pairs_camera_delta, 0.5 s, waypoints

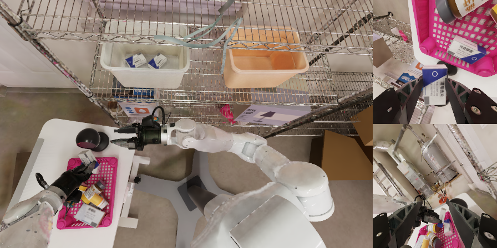R -251 50 607, -99 2 -13, -12 -56 82, 59. L -420 168 702, 14 -42 90, -94 22 25, 43. Camera 876, 8 -29 -95

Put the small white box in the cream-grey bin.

R: position x=-57 y=+29 z=+3 rotation rx=+0.9 ry=+0.6 rz=-2.2 grip=-1 | L: position x=+73 y=-45 z=-75 rotation rx=+10.0 ry=-20.6 rz=+7.1 grip=-43
